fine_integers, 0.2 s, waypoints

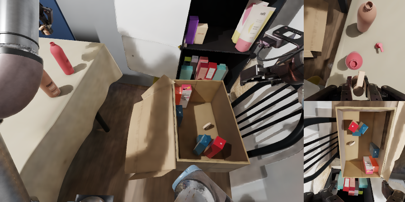R 370 -314 229, 45 1 -89, 2 100 2, 88. L 690 485 220, -1 0 -100, -11 99 0, 26. Camera 72 -12 559, 57 3 -82, 2 -100 -2
37046,-31416,22869,383,26761,171,8759,69009,48533,21970,1679,-31293,-29,2620

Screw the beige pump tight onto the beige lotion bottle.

37047,-31417,22875,382,26760,170,8760,68386,48569,23054,1338,-31435,21,29
